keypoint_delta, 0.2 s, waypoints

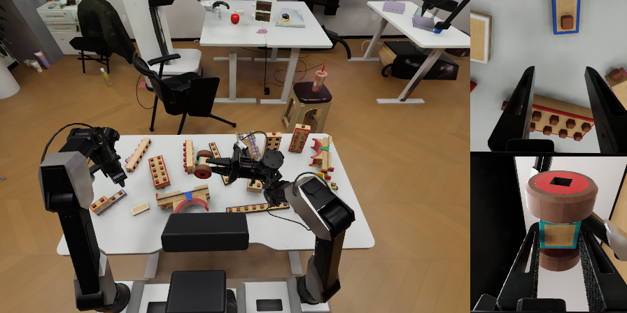R -71 514 378, -99 -16 2, -16 99 -2, 31. L -440 704 437, -10 99 -4, -71 -4 71, 43. Camera 804, 1 78 63, 100 -1 0

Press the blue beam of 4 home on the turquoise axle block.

R498495506495533487505471489 L484510504505502487503498497
